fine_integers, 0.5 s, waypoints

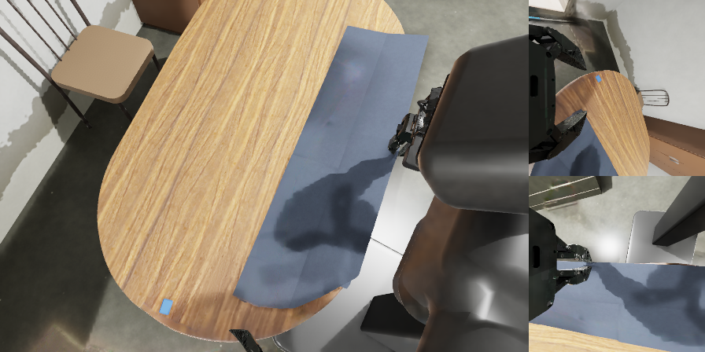R 79 -359 107, 2 -8 -100, 99 16 1, 9. L 263 323 186, 77 -25 -59, -30 -95 1, 95. Camera 187 222 986, 20 -33 -92, -86 -51 0
7929,-35852,10731,19927,23394,-637,901,26340,32307,18585,26469,-4022,13429,9460

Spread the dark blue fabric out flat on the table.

10122,-35333,16774,19740,23159,-423,0,26340,32307,18586,26469,-4022,13429,9460
